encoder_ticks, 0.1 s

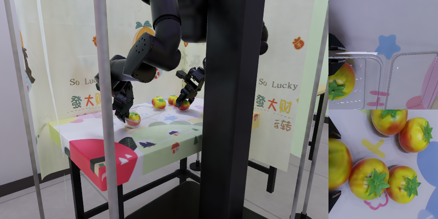R joints 22 -39 33 -115 -63 28 -51, 258 -199 29, 47 -3 -88, -7 -100 0, 80. L joints 36 22 9 -118 61 58 16, 245 227 47, 39 -32 -86, 14 -90 40, 12. Camera -656 837 404, 69 -67 -28, -69 -72 0
2303,1601,2418,738,1336,2365,1473,80,2459,2298,2147,707,2747,2708,2229,12

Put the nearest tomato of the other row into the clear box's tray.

2303,1601,2418,738,1336,2365,1472,67,2459,2298,2147,707,2747,2708,2229,5
